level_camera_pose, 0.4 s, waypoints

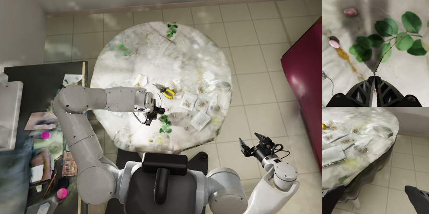R 433 1023 206, -25 59 77, 95 -1 31, 82. L -27 1122 342, 24 97 -6, -20 -1 -98, 0. Camera 1140, 0 94 34, 100 -1 0
R608756301475559577595499531082 L493780335524597494480499402000

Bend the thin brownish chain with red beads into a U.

L505780336520597486443500418000
